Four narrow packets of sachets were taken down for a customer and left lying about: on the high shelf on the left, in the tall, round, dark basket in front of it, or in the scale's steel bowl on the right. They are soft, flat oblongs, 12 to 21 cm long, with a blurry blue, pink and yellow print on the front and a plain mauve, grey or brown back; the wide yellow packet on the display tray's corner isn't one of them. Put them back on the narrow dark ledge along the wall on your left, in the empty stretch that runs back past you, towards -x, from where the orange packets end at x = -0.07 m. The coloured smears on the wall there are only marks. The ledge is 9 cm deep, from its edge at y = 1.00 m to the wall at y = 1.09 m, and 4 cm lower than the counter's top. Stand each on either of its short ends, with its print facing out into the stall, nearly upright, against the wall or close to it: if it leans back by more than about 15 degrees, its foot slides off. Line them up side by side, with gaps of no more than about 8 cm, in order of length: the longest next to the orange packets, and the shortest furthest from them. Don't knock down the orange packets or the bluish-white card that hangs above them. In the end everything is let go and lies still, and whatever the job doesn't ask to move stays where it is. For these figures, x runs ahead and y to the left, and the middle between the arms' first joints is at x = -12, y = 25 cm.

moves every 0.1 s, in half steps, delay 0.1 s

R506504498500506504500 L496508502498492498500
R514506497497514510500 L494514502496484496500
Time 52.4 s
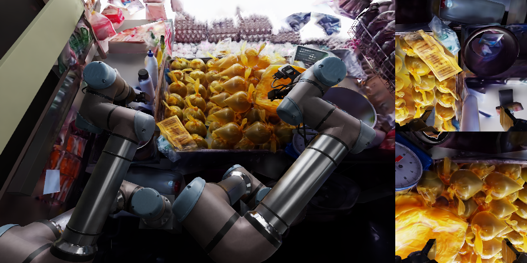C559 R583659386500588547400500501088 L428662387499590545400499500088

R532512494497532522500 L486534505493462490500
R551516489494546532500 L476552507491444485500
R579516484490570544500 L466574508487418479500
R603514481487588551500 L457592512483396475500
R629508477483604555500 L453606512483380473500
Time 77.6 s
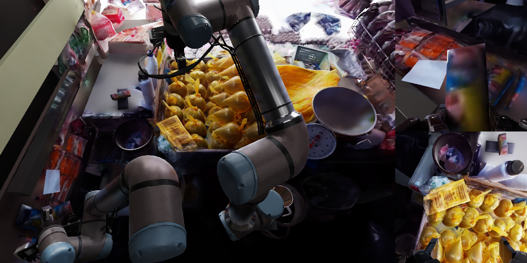C559 R479630405495598519478480596083 L340707274427556539499556417058

L412568275431484520490
L401582284425490520490
L392602302417496520490
L384618316411502517490
L386626350413506513490
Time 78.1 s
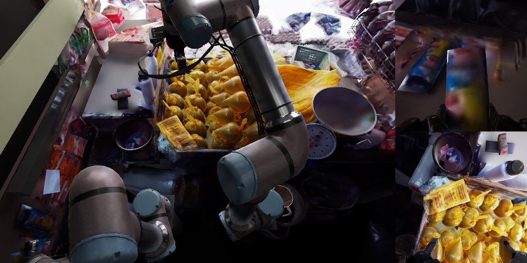C559 R479630405495598519478480596083 L326717241418556513501523403058

L388630380419508512490
L398622419437506509490
L405614449456506506490
L419594474472504503490
L435576487484502501490
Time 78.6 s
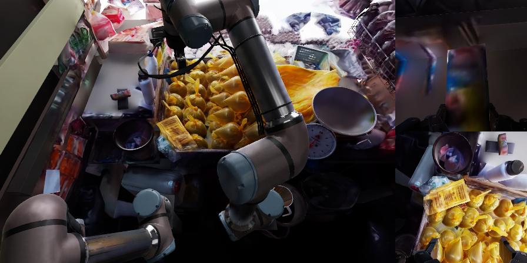C559 R479630405495598519478480596083 L309735224415553494497486401058

L454550496492500502490
L472532499
L484516501
L492508502
L496504502
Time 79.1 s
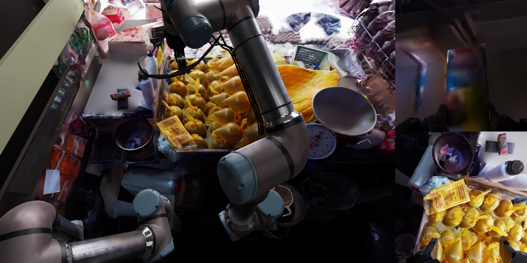C559 R479630405495598519478480596083 L302742222415552492497480402058

L498502502
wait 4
L492506502500502498490
L484510501502504498490
L472516501502506498490
L462520500502508498490
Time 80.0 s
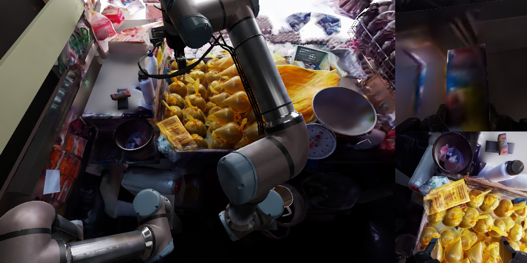C559 R479630405495598519478480596083 L301743223415552493497481402058

L466520498502508500490
L470520498502506500490
L478518499
L484516499
L490512499
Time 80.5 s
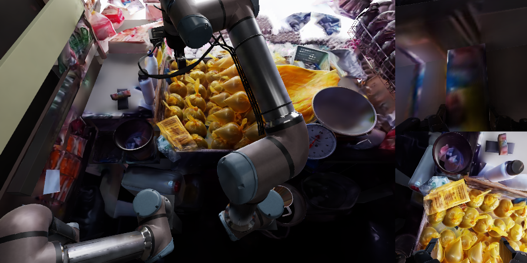C559 R479630405495598519478480596083 L296746223415552496494482402058

L494506498
L496502500500500500520
L498500500500500500520
L500500500500500500520
L500500500500500500520
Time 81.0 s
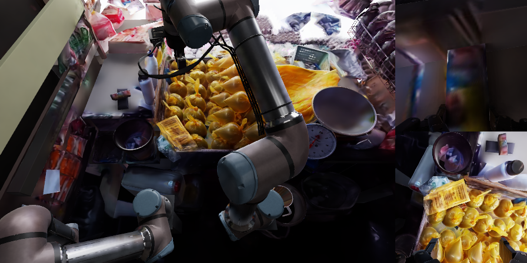C559 R479630405495598519478480596083 L295747223415552496493482402061

L502500500500500500514
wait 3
L512496501
L522490501
L552472501
L578454502
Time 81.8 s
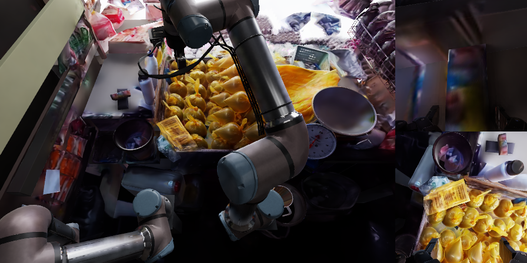C559 R479630405495598519478480596083 L297747223415552496493482402078

L589430515502500506500
L593408529503502512500
L575378560509504528492
L557354587514506541492
L544338614519510549492
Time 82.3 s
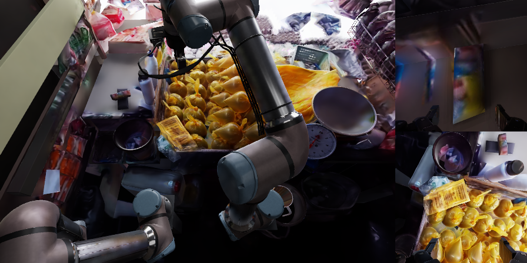C559 R479630405495598519478480596083 L308736226412548498493483402078

L535330636525514553490
L538330652529520554500
L544334661531524550500
L553342669534530546500
L559350675536534542500
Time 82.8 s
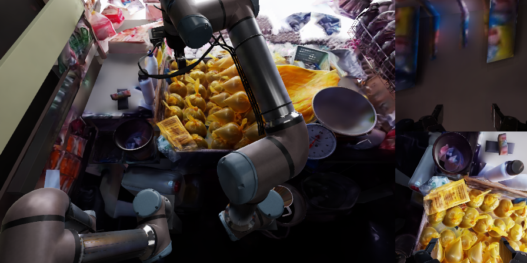C559 R479630405495598519478480596083 L314711246403522509489494401068

L569360680536540536500
L574368684538544530500
L580382690539548522500
L584392695541552514500
L588406701542558504500
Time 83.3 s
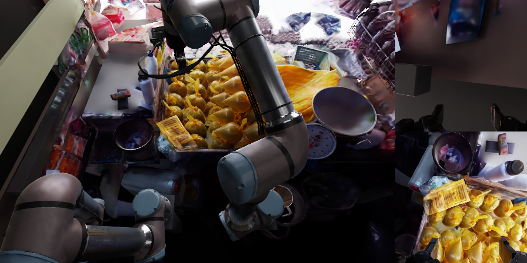C559 R479630405495598519478480596083 L324690274405501532469509405068

L589418705542562496500
L587434709541566484500
L585446715539568476500
L579464718536570462500
L574478722531572452500
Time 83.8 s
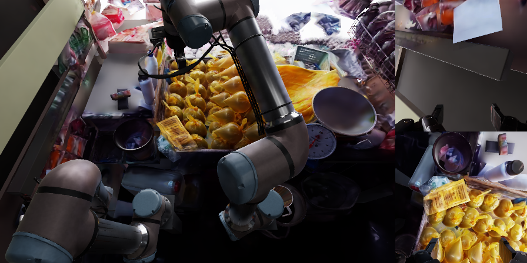C559 R479630405495598519478480596083 L336679305420494560441529425068

L564494726525570439500
L558508727518568431500
L550518729510564422500
L544526731502560416500
L542532731493552411500
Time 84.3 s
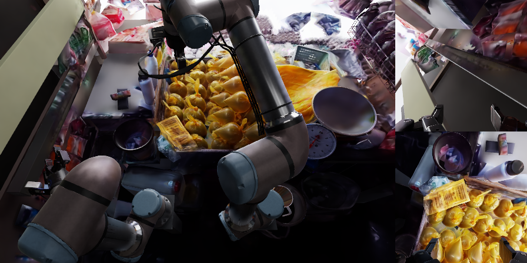C559 R479630405495598519478480596083 L345678339446506584433558453068

L540538730485548409500
L540540728477540409500
L542544727469534410500
L544546725459528410500
L546546723451522411500
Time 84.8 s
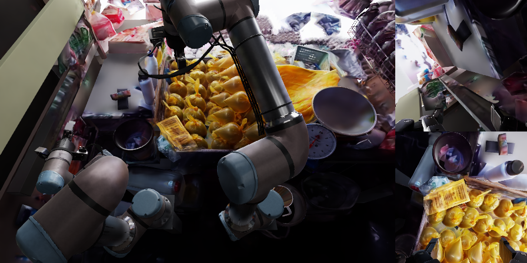C559 R479630405495598519478480596083 L351684374477532592457582461068

L550548721440516415500
L554550719432510418500
L557554717422502424500
L559556713414496429500
L557560709403486439500
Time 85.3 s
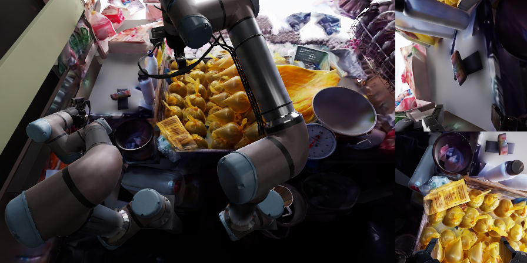C559 R479630405495598519478480596083 L357692408505563578490578438068

L553564705397482446500
L544572691394476460500
L535576680393472472500
L522578651403472487500
L511576629414474497500
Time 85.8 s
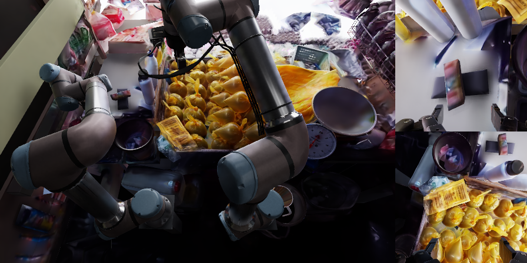C559 R479630405495598519478480596083 L364703438521590538515535408068

L505564594434480503500
L500550570450484505500
L500534544468490504500
L499520526482494503500
L499510512490496501500
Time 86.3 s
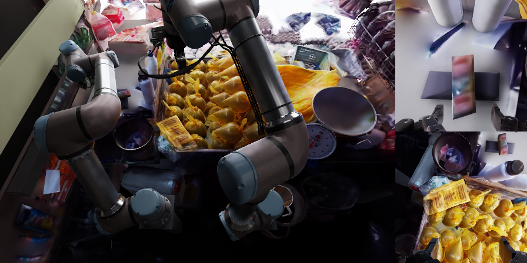C559 R479630405495598519478480596083 L364711452518598508524503403068

L500504506
hold
hold
hold
hold
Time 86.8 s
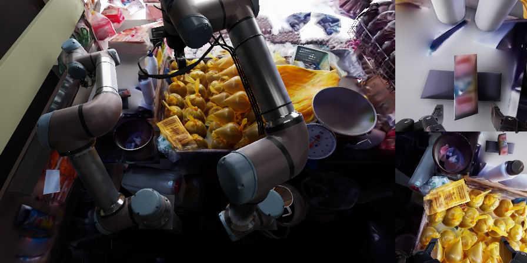C559 R479630405495598519478480596083 L364712454518598505526500403068

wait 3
L502510500
L502520500
L506544502498500502500
L510564503498500504500
L512578503
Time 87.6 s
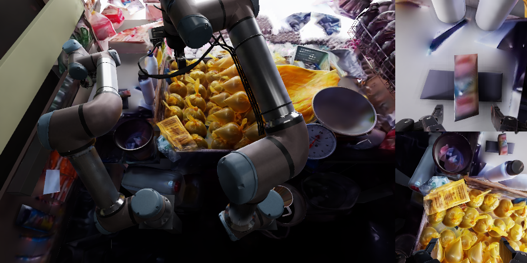C559 R479630405495598519478480596083 L365714454518598505526500403068

L512584503
L512574503
L510562503
L508548500
L506538500
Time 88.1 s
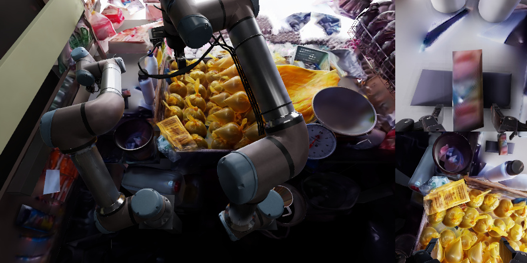C559 R479630405495598519478480596083 L366726454516599504526500403068

L504526500
L502518500
L502510500
L500506500
hold
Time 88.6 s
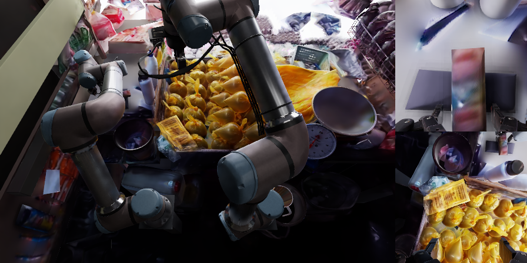C559 R479630405495598519478480596083 L367729455516599504526500403068

hold
hold
hold
hold
L500498498500500500460
L500498498500500500460
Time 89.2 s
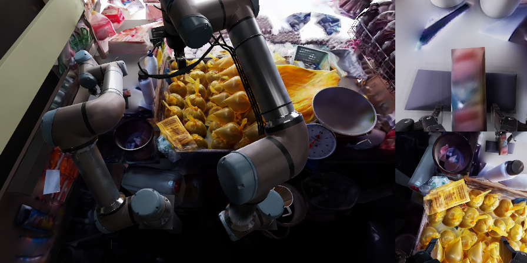C559 R479630405495598519478480596083 L367729455516599504526500403068

L500498498500500500460
hold
L500496500500500500460
L500496500500500500460
L498478500500500500460
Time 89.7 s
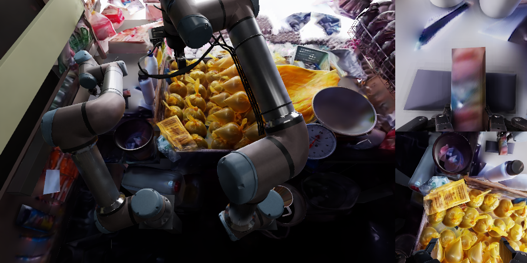C559 R479630405495598519478480596083 L367729454516599504526499403044

L498460500500500500460
L492416496510504501460
L488378491518508503490
L484390457542520508490
L482412427565530513490
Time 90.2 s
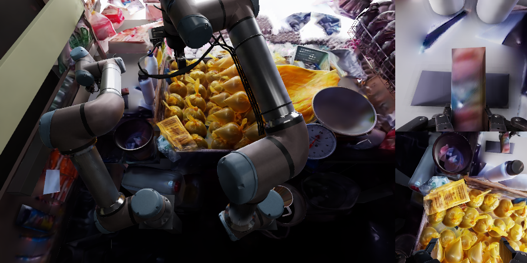C559 R479630405495598519478480596083 L366721454516599506524502403044

L477444367579538520490
L474464318585542527490
L472476274579540530490
L473484246570536534490
L476492230558530537490
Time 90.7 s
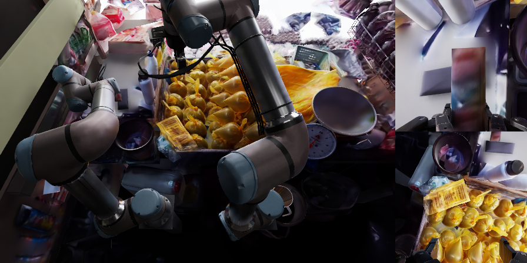C559 R479630405495598519478480596083 L362712433511591540505540409044

L481498225548524537490
L485506221538518538490
L487514221530512536490
L491522221522508535490
L493528221516504533490
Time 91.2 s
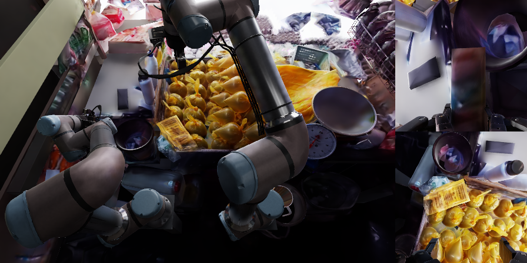C559 R479630405495598519478480596083 L358711392501579561485560422044

L497534221510498531490
L499540222505494528490
L499540222501486524490
L499542222497482522490
L493536221495474518490
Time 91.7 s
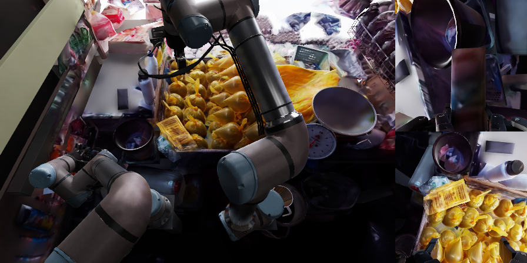C559 R479630405495598519478480596083 L357716349488575565476561424044

L487528221493470516490
L473514222493464514490
L459502223493460514490
L440490226493458516490
L424480230493458520490
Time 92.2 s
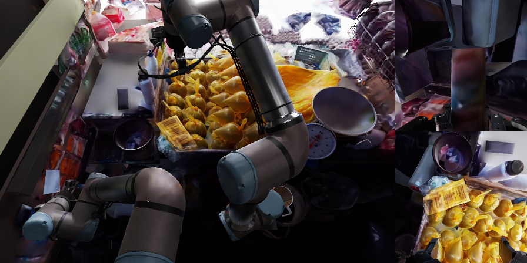C559 R479630405495598519478480596083 L353720307471576559484557419044

L408476233491458524490
L398476234491460528490
L388482236486464531490
L382488235484466535490
L380500235480470541490
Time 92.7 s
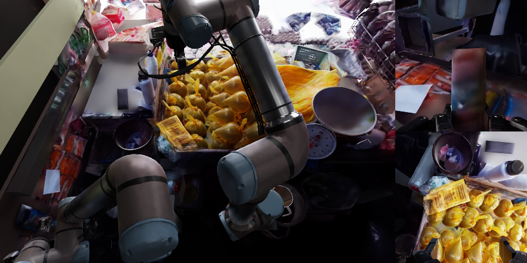C559 R479630405495598519478480596083 L339716268451573547495552414043

L378508237476472545490
L380524237469474550490
L382538239465476556490
L387560244454478566490
L395578250446480575490
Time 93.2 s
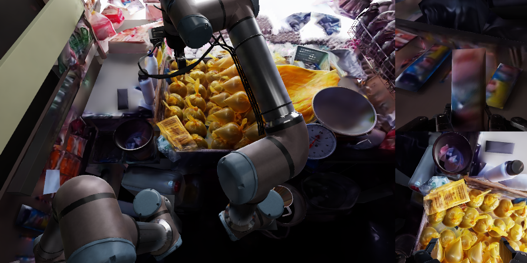C559 R479630405495598519478480596083 L320718228428563529497539408043

L423598294438484583490
L449612337431486588490
L461622398438490577490
L463628444446494567490
L461616474461496548490
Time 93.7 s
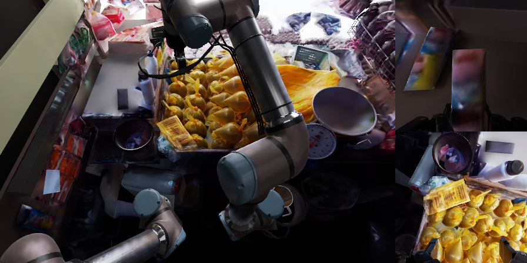C559 R479630405495598519478480596083 L307731199407535507496508400043

L458598492476498531490
L466568500487500517490
L476542503494500508490
L486524501
L492514502
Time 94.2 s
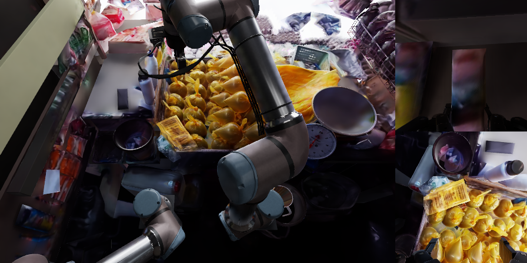C559 R479630405495598519478480596083 L302744197402519502497494400043

L496508502
L498506502
hold
hold
hold
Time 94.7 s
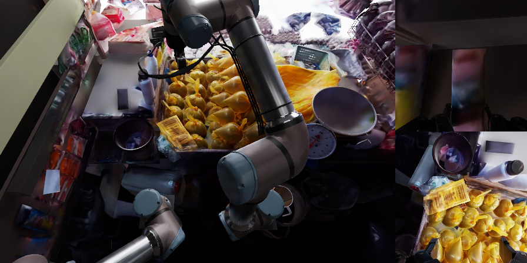C559 R479630405495598519478480596083 L301746197402519502497494400043

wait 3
L492502500502500502490
L482508499
L470514498504500506490
L462520500506498508490
L464520500504498506490
L470518500504498504490
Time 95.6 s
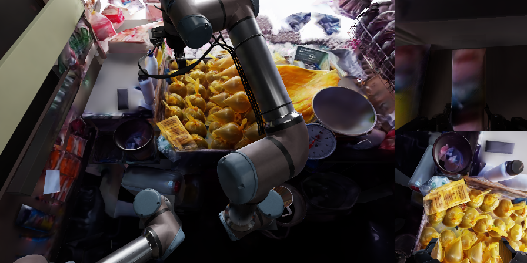C559 R479630405495598519478480596083 L298747197402517502497495400043

L476516501
L482514501
L488510499
L492506500
L496504500500500502520
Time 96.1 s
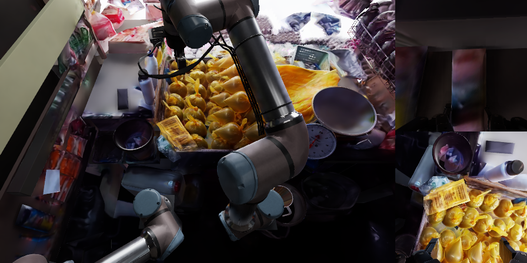C559 R479630405495598519478480596083 L295749197401516502498496400043

L498502500500500500520
L500502500500500500520
L500502500500500500520
L500500500500500500514
hold
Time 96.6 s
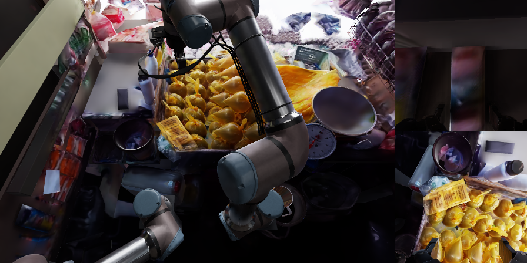C559 R479630405495598519478480596083 L295750197401516502498496400063

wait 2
L514496501
L526494499
L560484499
L590472497
L593440515498504500500
L588412533496510498500
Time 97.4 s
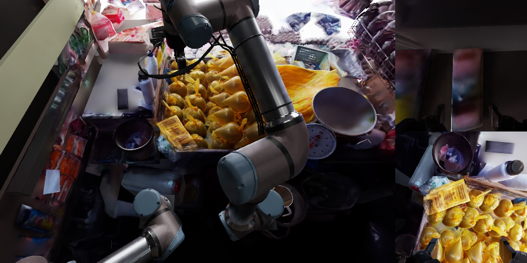C559 R479630405495598519478480596083 L300749197401516502498496400063

L557376567494516496524
L527350596492522494524
L507336625492526492524
L498330646490530491524
L503334664490530491509
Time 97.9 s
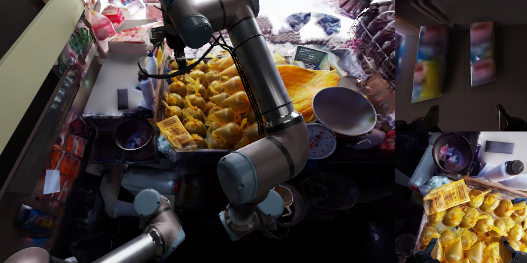C559 R479630405495598519478480596083 L308730207402518510489493401083

L509340677488532493500
L522352687488534493500
L532362694488534493500
L545376701488536495500
L555388705490538495500
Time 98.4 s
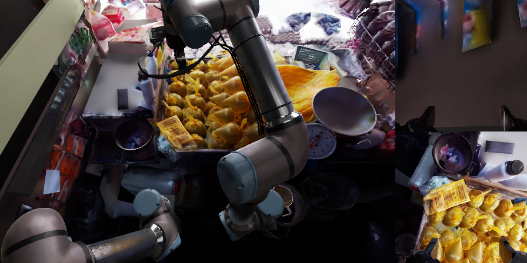C559 R479630405495598519478480596083 L309706233406523525472489405087

L567402708490538495500
L577414710490540495500
L589430713490542495500
L597442713488542497500
L605456714488544497500
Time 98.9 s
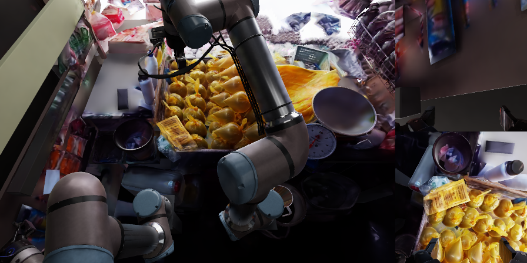C559 R479630405495598519478480596083 L318691265413527542453485413087

L609468712488546497500
L613482712490548495500
L615492710490550495500
L615504712490552493500
L613510712490554493500
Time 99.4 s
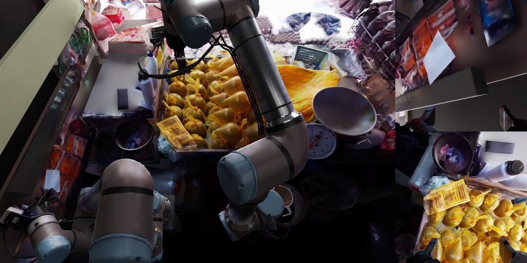C559 R479630405495598519478480596083 L334686298426531560433481428087

L603516718491554489500
L595520719491554487500
L578522724491552483500
L564522728489550481500
L550520731487544477500
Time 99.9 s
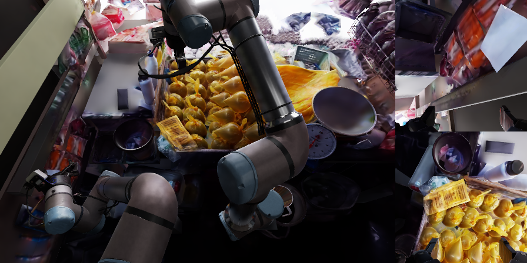C559 R479630405495598519478480596083 L348689331447538576415483450087

L540516734485540477500
L532518736483534475500
L527520738479530475500
L525524738477524475500
L527528738473520475500
